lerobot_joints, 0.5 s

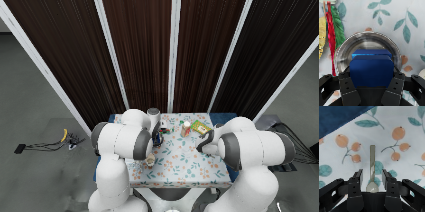R joints 20 9 -22 -157 13 166 58, 390 -279 47, 0 0 -100, -90 44 0, 36. L joints -14 17 -1 -137 1 153 22, 486 119 75, 0 0 -100, -99 -13 0, 59. Camera -100 64 1124, 66 2 -75, 2 -100 -1
{"right_j1.pos": 20.4, "right_j2.pos": 9.4, "right_j3.pos": -21.7, "right_j4.pos": -157.1, "right_j5.pos": 12.9, "right_j6.pos": 165.5, "right_j7.pos": 57.6, "right_grip.pos": 42, "left_j1.pos": -14.1, "left_j2.pos": 16.5, "left_j3.pos": -0.8, "left_j4.pos": -136.5, "left_j5.pos": 0.7, "left_j6.pos": 152.9, "left_j7.pos": 22.1, "left_grip.pos": 70}

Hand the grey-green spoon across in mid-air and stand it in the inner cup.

{"right_j1.pos": 20.4, "right_j2.pos": 9.4, "right_j3.pos": -21.7, "right_j4.pos": -157.1, "right_j5.pos": 12.9, "right_j6.pos": 165.5, "right_j7.pos": 57.6, "right_grip.pos": 42, "left_j1.pos": -14.1, "left_j2.pos": 18.0, "left_j3.pos": -0.3, "left_j4.pos": -135.4, "left_j5.pos": 0.6, "left_j6.pos": 153.2, "left_j7.pos": 22.7, "left_grip.pos": 23}
